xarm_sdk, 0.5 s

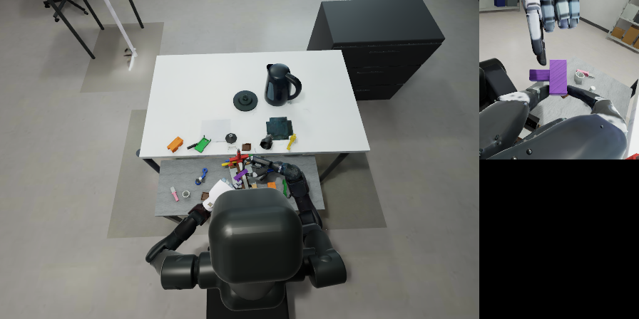R 393 9 139, -45 83 -33, 80 54 26, 16, tips 0 101 166, -2 142 180, -10 98 117, -31 99 119, -48 100 120. L 335 44 139, 67 -47 -57, 20 -63 75, 43, tips -8 107 159, -6 173 168, 8 110 110, 33 113 109, 41 114 111. Camera 40 24 1092, 40 1 -92, -2 -100 -2
right.set_servo_cartesian([392.6, 9.2, 138.5, 141.2, -65.2, 160.2])
right.set_gripper_position(149)
right.move_thumb(-0.2, 101.3, 165.6)
right.move_index(-2.2, 141.6, 179.7)
right.move_middle(-9.6, 97.7, 117.0)
right.move_ring(-30.6, 98.9, 118.9)
right.move_little(-47.8, 100.4, 120.4)
left.set_servo_cartesian([335.0, 43.5, 139.2, 127.4, -19.0, 41.0])
left.set_gripper_position(408)
left.move_thumb(-7.5, 106.8, 159.0)
left.move_index(-6.4, 172.7, 167.5)
left.move_middle(7.8, 109.5, 109.6)
left.move_ring(32.7, 112.7, 109.3)
left.move_little(41.3, 114.3, 110.9)

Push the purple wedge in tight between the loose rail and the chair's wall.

right.set_servo_cartesian([392.6, 9.4, 138.9, 141.0, -65.2, 160.3])
right.set_gripper_position(0)
right.move_thumb(-0.2, 101.1, 165.7)
left.set_servo_cartesian([340.1, 34.7, 131.5, 127.6, -19.3, 40.6])
left.set_gripper_position(378)
left.move_thumb(-7.5, 107.0, 158.9)
left.move_index(-6.4, 173.1, 167.5)
